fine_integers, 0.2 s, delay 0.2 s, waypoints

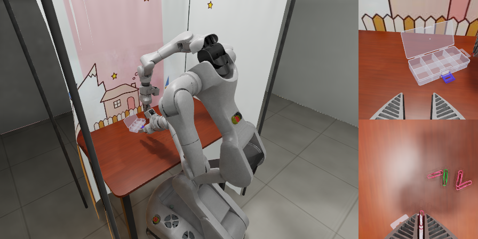R 526 -117 58, 4 5 -100, -95 30 -2, 6. L 420 27 68, 78 -10 -62, -12 -99 0, 37. Base. Camera -452 791 923, 50 -66 -56, -80 -60 0
52570,-11741,5794,-18233,24851,195,551,41968,2739,6751,27711,-1709,13514,3686,0,0,0

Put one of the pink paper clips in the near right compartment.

54359,-9133,4394,-17361,25378,195,0,41994,2746,6694,27690,-1655,13583,3828,-49,-6,-3
